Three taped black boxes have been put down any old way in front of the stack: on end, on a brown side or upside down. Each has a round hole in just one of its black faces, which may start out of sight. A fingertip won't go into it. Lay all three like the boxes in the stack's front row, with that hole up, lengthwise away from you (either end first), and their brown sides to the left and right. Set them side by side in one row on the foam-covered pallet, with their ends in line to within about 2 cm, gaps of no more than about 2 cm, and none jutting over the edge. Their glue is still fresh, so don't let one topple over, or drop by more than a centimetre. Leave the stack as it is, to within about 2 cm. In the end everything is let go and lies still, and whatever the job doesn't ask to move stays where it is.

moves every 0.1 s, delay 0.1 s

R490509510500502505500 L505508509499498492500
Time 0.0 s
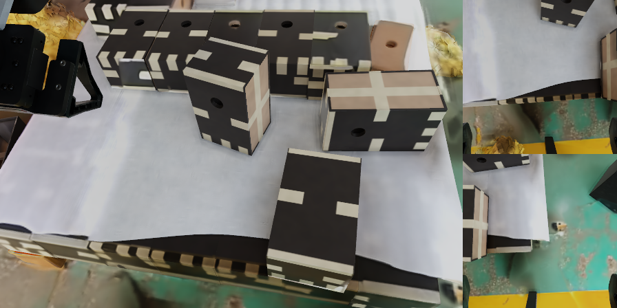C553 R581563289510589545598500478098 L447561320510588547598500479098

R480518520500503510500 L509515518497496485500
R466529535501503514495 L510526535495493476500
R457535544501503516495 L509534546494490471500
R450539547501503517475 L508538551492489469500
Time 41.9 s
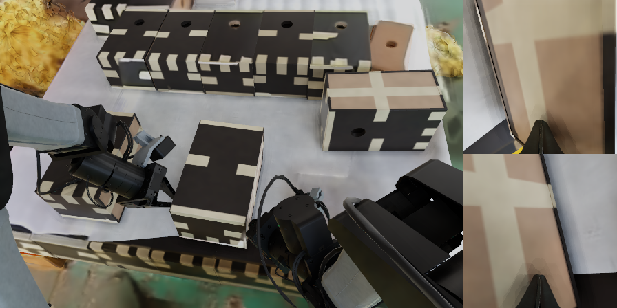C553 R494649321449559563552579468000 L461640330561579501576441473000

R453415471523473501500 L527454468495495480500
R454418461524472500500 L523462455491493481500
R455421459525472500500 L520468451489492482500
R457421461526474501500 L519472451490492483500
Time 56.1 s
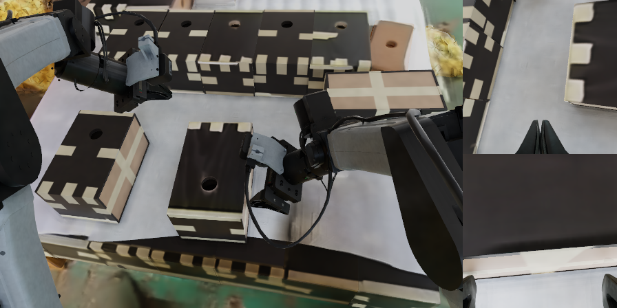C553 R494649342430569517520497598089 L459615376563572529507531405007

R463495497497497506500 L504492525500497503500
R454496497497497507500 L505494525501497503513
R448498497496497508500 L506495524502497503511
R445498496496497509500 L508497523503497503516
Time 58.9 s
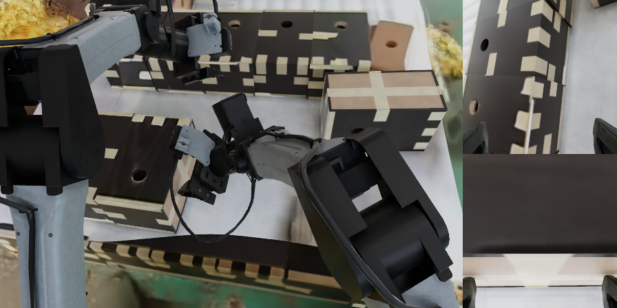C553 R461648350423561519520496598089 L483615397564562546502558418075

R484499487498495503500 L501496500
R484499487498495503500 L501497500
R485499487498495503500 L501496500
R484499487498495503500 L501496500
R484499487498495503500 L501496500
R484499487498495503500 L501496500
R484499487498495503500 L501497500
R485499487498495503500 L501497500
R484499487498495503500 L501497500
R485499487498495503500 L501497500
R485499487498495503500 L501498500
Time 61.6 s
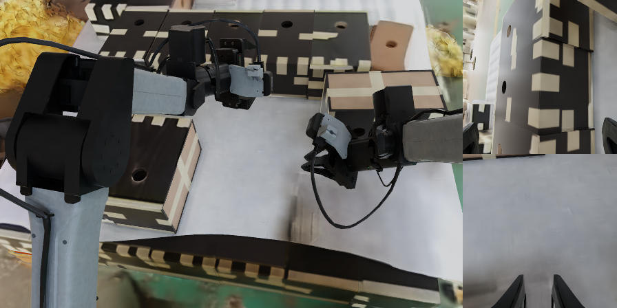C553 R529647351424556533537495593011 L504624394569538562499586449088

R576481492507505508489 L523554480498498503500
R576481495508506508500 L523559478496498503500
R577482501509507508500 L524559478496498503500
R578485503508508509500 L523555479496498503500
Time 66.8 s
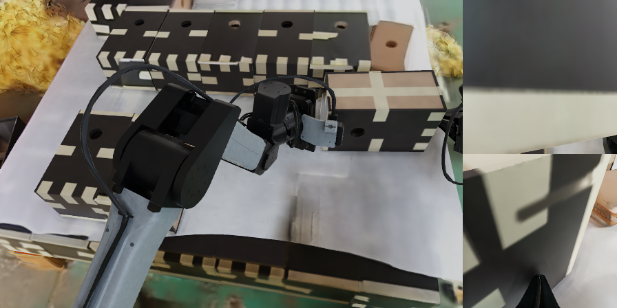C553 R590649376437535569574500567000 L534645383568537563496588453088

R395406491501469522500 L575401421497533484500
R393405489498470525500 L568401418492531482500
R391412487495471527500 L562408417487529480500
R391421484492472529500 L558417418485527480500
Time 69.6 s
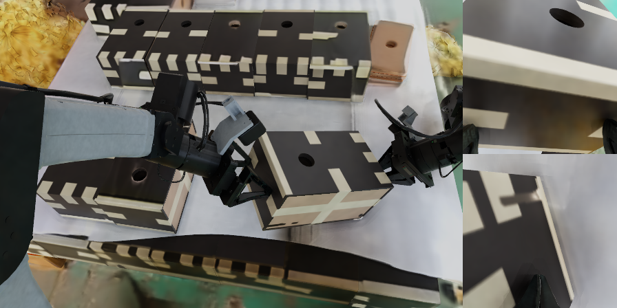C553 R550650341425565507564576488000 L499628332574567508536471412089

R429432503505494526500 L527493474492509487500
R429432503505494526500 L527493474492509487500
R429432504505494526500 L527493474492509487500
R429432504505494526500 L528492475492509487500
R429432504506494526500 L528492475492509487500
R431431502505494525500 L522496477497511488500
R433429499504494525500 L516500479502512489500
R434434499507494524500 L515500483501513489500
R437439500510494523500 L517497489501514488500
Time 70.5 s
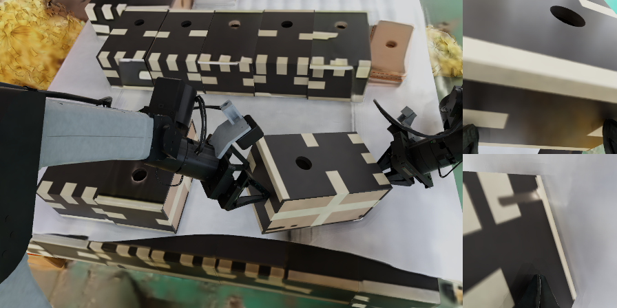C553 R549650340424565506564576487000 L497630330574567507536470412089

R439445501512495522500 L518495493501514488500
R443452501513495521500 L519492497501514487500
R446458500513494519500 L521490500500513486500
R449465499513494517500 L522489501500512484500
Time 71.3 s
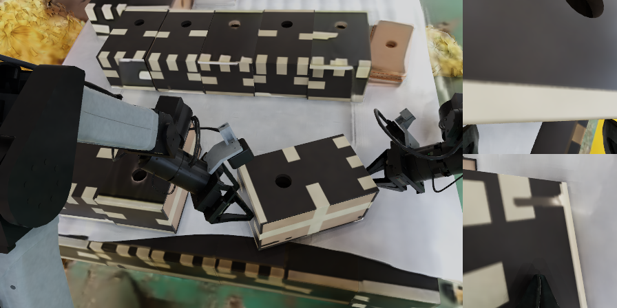C553 R545649340422559520561579504000 L491644328568573490529461412089

R454478494506492512500 L530479505501507480500
R455478494505492511500 L531476506500506480500
R455478494504491510500 L532473506501505479500
R456478493504491510500 L532471507501504478500
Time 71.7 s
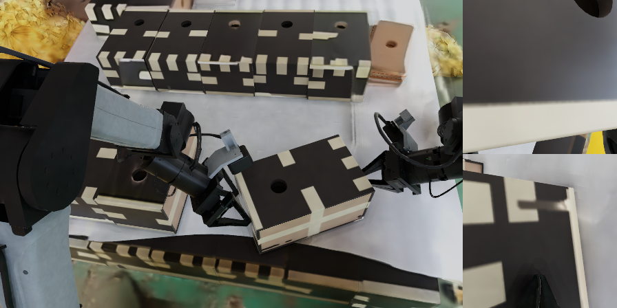C553 R544649340422558523560579508000 L490647327567573486527459413089

R461480495504492508500 L528477506501504481500
R466483496503493506500 L523482504501503484500
R473488498501494503500 L518488502501502488500
R481494499501496500500 L513494501500501492500
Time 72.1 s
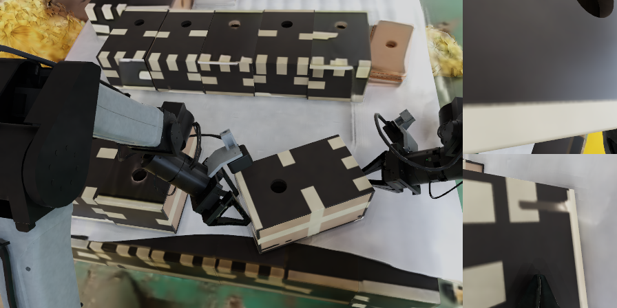C553 R544649340422557524561579509000 L490647327567573485527457414089

R488498502501497498500 L509498499500501494500
R496502505501498496500 L505502497499501497500
R509496504501498496500 L493496497499501497500
R523491505501499496500 L480490497499501497500
R521490506503499497500 L483490498500501497500
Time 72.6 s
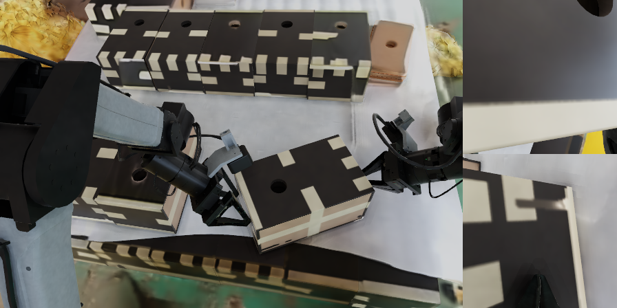C553 R545649339422559520562578507000 L488647325567572482527454415089

R518492509506499497500 L490492503504501496500
R514493510506500497500 L499493503505502496500
R511493510505500497500 L501493502504502497500
R510493510505501497500 L501493502503502497500
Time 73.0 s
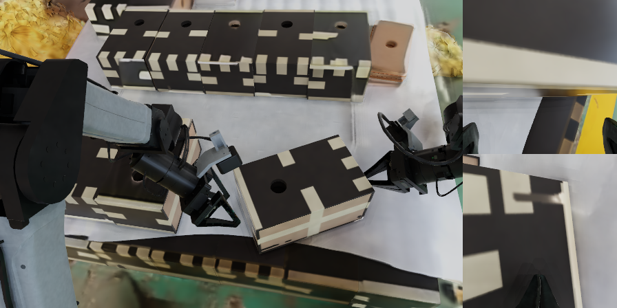C553 R547648339422559520562578508000 L485646326567572482527454415089

R510493510505501497500 L501493502503501497500
R509495507504501498500 L501493502503501497500
R507495506503501498500 L501494502502500497500
R504496505 L501495501
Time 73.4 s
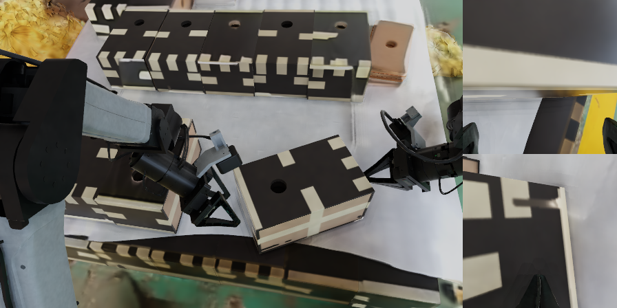C553 R549648340423560522563577509000 L486645326568571483525455414089

R502496503 L500497500
R501496502
R500497502
R500497502 L500501498
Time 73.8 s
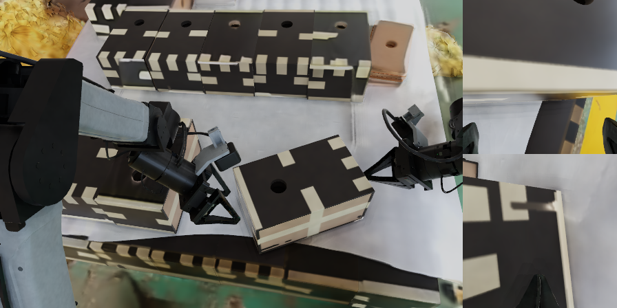C553 R549648341424561522563577509000 L486644327569570484525456414089

R500497501 L500501498
R500497501 L500501497
R500497501 L500501498
R500497501 L500501498
R500497501
R500497501
R500497501
R500497501
R500497501
R500497501
R500498501
hold
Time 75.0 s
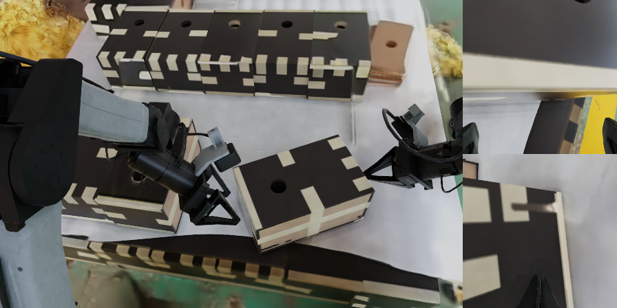C553 R549647341424561522564577510000 L486644326569570484525456414089

hold
hold
R506501494502497495500 L501494495
R512503489503495489500 L502488490
R522501478504492482514 L504477487500499500494
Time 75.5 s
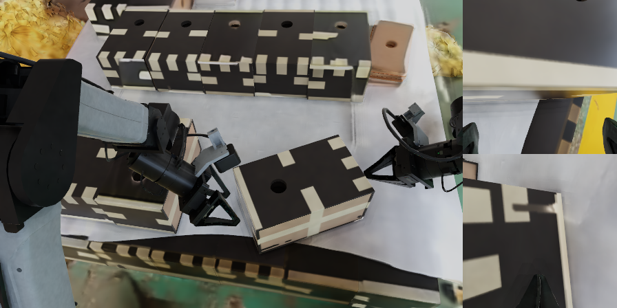C553 R550646342426563523566574513000 L485643325569570484525455414089

R529502465502491478508 L505469485500499500494
R529503456501491475529 L506463484498498500471
R527504453501491474523 L508461485496498500473
R518505453502493474540 L508455494492496500460
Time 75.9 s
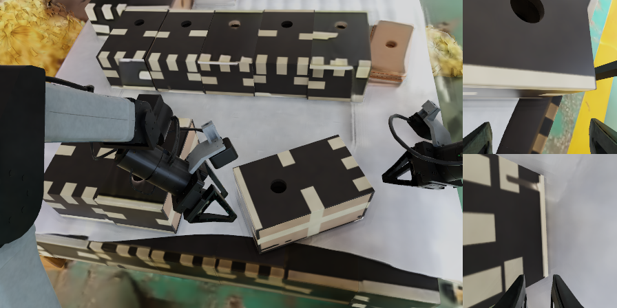C553 R559642332440577522580556522031 L486631320569571485528455415057

R512505456504494474533 L508448503489494500467
R503507457503496475540 L510449532486490500464
R495509457503498475525 L512453553483487500479
R482513459505499475514 L514481567479486500486
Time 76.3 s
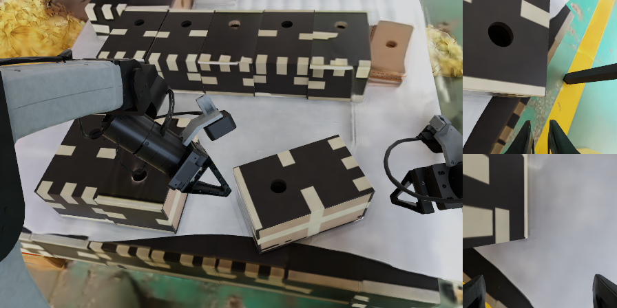C553 R562638322462587531591529530086 L488613326570568479535442427004

R475515459505502476500 L515510569474485500500
R467518461506505478500 L518535564473486501500
R464520464508508479500 L520545560475486501500
R460522469509510481500 L525552547478487501500
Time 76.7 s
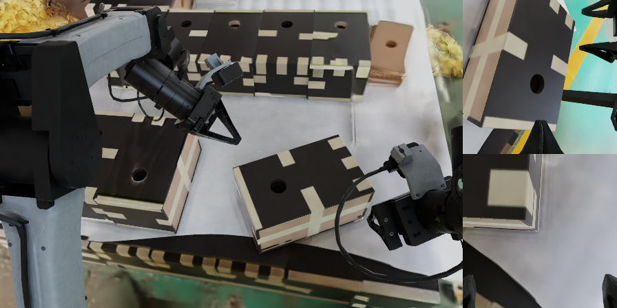C553 R549637315482586548593499537089 L493619348572563472545426451000

R461524472510512482500 L530556536479488501500
R462525480511511485500 L536556518481491501500
R464525485511511486500 L543557505484493501500
R477528490507509489500 L538545495490497500500
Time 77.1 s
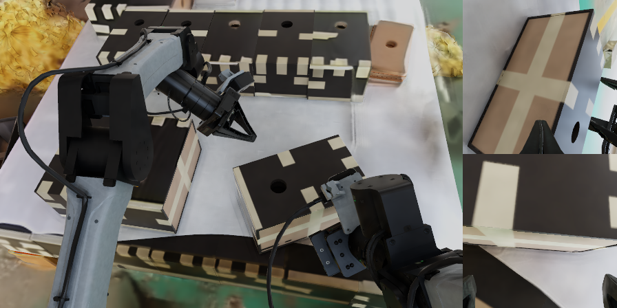C553 R528638314491574567592480534089 L501638357575559469551420469000

R489531491503507491500 L531532491494499500500
R502531496499506493500 L522523488495499500500
R505532498496503494500 L517521486495500501500
R506527501496503495500 L514513487497500500500
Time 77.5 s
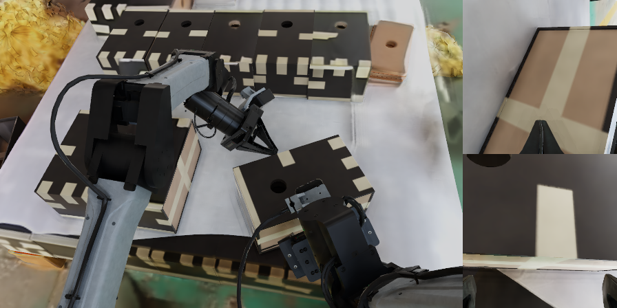C553 R523643314496571570592475530089 L509647355575558468552419473000

R504520504497502497500 L514507491
R504517502498502497500 L511500494
R505517499497502497500 L510494498501501499500
R506517497496502496500 L509492500503502499500
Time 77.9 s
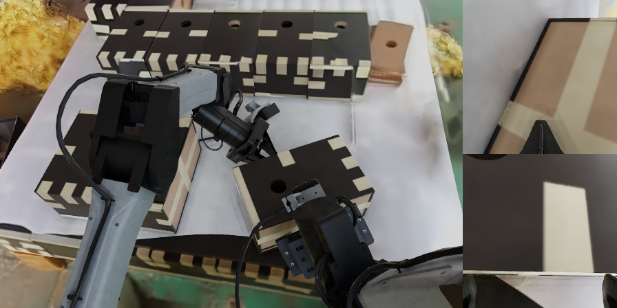C553 R522645317496570571592475530089 L510651353575558467552418475000

R507515496497502496500 L508492500503502499500
R507515496497502496500 L508492500503502499500
R507515495496502496500 L507492500503502499500
R507515496497502496500 L507493500503501499500
R506512496497502497500 L506494501
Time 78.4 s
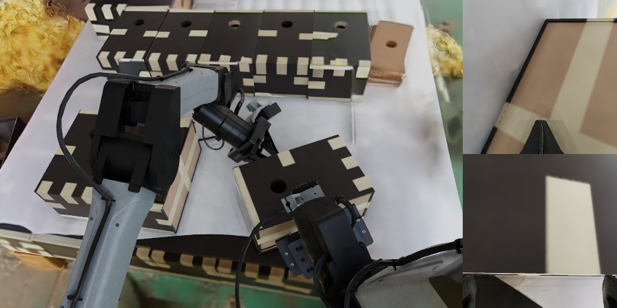C553 R522647316498572570592474530089 L512650353575558467551419473000

R504507497 L503496499
R502503499
R501502499
R501502499
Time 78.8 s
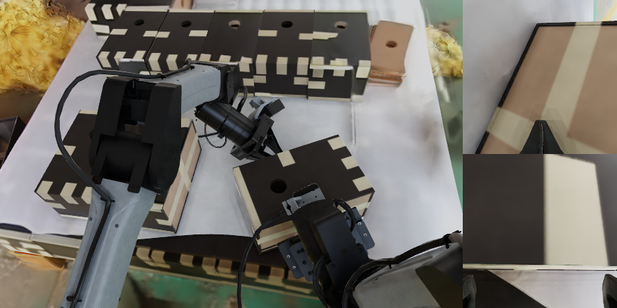C553 R523648316500572569592472529089 L512648353575558468551419472000

R500501498
R500501499
hold
hold
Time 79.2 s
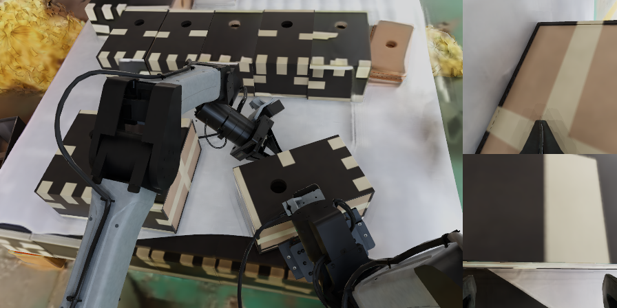C553 R524648316500572569592472529089 L512649352575558468551419472000

hold
R499500503 L501500497
R498500506 L502500493
R495495511502499502500 L505500488497501500500
R494490513504499503500 L509500485495502500500
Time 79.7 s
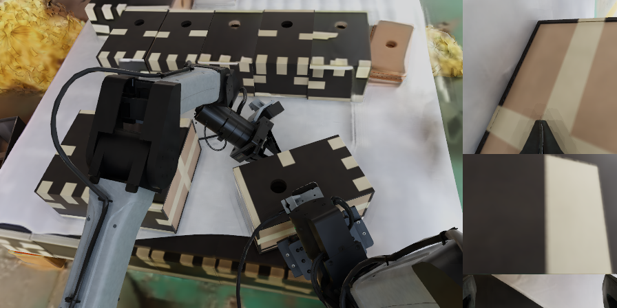C553 R523648317500572569592473529089 L512649351575558468551419472000

R490482520507499504500 L514503478493504499500
R486472529511499506500 L519505469491505498500
R483466534513499507500 L522506463489506498500
R480459539516498508500 L525507458486507498500
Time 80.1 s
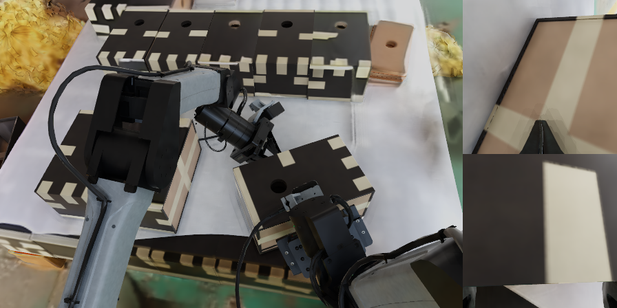C553 R523648317500572569592473528089 L512649351575558469551419471000

R478439543519497509500 L528492461486506496500
R476418547523497510500 L531477464487505493500
R474411545523490510500 L528469463488504493500
R471404545524483510500 L524462464490502494500
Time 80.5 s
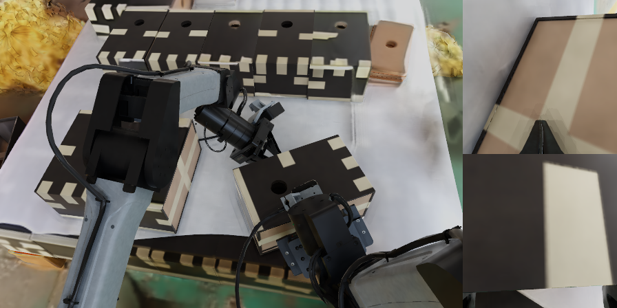C553 R524647316500574567591473530089 L512647350575558468551419472000

R467408547525473510500 L520465465494500493500
R463416546526464510500 L515474463495498492500
R459429543524458509500 L514483460495497493500
R456437541523455509500 L514488458494497493500
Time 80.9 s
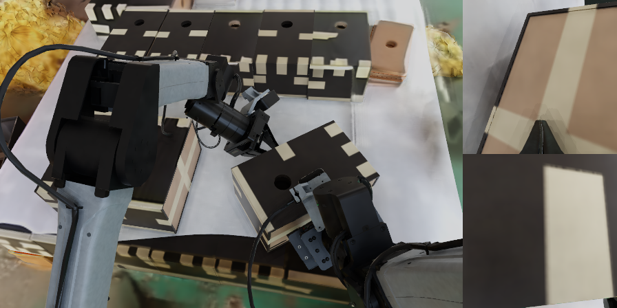C553 R526643319488575565585473545089 L509640350576562482554424465000

R453438539523453510500 L516487458493498493500
R450439539523451511500 L517484460493498493500
R447440536523450512500 L520482461493499492500
R446440532523449513500 L522481461494500491500
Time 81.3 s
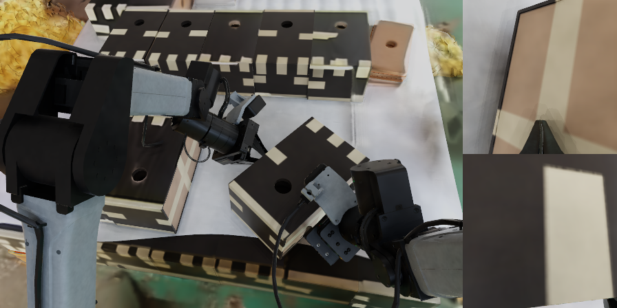C553 R528644323471576559570475567089 L504640348573569497564431465000

R443441529523448515500 L525480462493500491500
R440442525522447516500 L526480462493501490500
R438442522522447518500 L528479464493501490500
R436442519522446520500 L531479466494502490500
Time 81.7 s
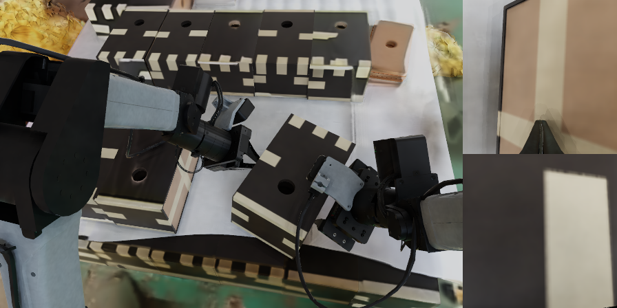C553 R529644328457577547550477583089 L499639346567574508572437470000

R434444516520448522500 L534478467495502489500
R434447512518450524500 L537478468496503489500
R435454506515458525500 L541483468495507487500
R436461502512466526500 L545489470495511485500
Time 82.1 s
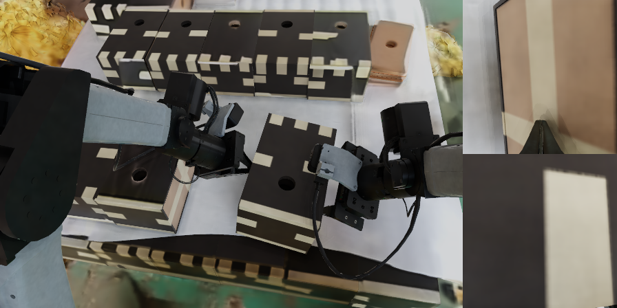C553 R528644334445576534528478594089 L495639344560578517579443479000

R436459497511471526500 L547488471495514483500
R436455494510474526500 L547485472495515483500
R436451493511476526500 L548483473495516482500
R436449494511476526500 L547482475495516482500
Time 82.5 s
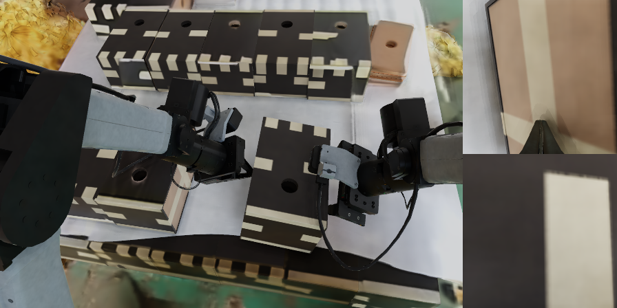C553 R529647335444577532523478595089 L495641343560578518580444480000

R436450493510476526500 L547482475495516482500
R436450494510477526500 L548482475496516482500
R435450493510477527500 L548482475496516482500
R435451493510477527500 L547482475495516482500
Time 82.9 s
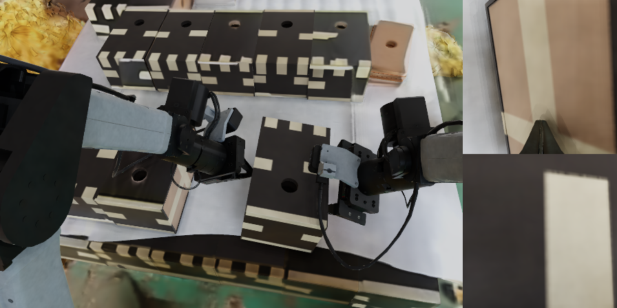C553 R529646335444577531523478595089 L495641343560578518580444480000

R435451493510477527500 L547482475495516482500
R436454497509478525500 L536499482495513485500
R436457502509480522500 L525516489495511487500
R439461501508481522500 L522519489495510488500
R443466499508482520500 L521517485494510490500
R453472498506485518500 L522509485495509491500
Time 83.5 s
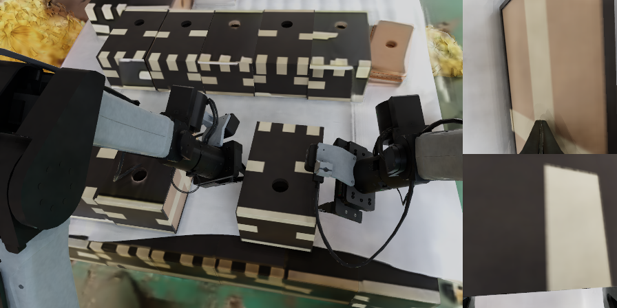C553 R526646336442576531520477595090 L493647344558579518581445482000

R460479498505487516500 L520509486496508492500
R470487498504490513500 L514510487496506495500
R479494496503492510500 L508511488496504498500
R489497497503494507500 L504507492497502501500
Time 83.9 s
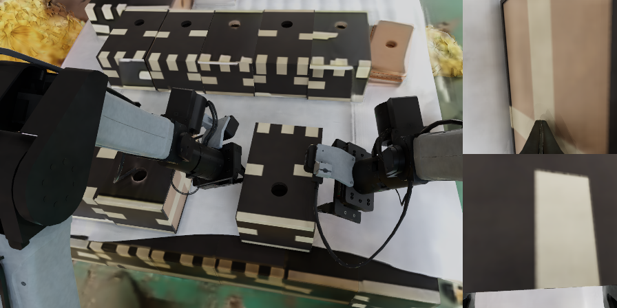C553 R526647336442576531520477595090 L493648345558579519581444482000

R499501497503496505500 L500502495499500503500
R500506497503497504500 L490495495500500503500
R499511494502497504500 L479489496501501503500
R499511491500497503500 L481478499502500502500
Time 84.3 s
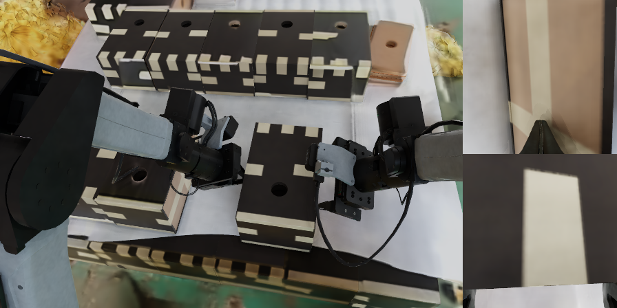C553 R527647339442574534520473594090 L492645342558580518581445482000

R498510488498497503500 L485471504502499502500
R487503488499495505500 L491458503
R477500487499493508500 L493447505
R468499490499494508500 L495457512504500501500
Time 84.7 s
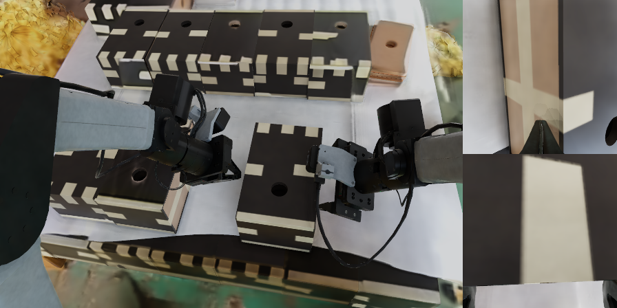C553 R527648338441573533520474594090 L489633339557581515582445484000

R461499492498494507500 L495473514505500501500
R448500494498495507500 L493492509
R439499496498495507500 L491498506
R435499497498495506500 L491495508
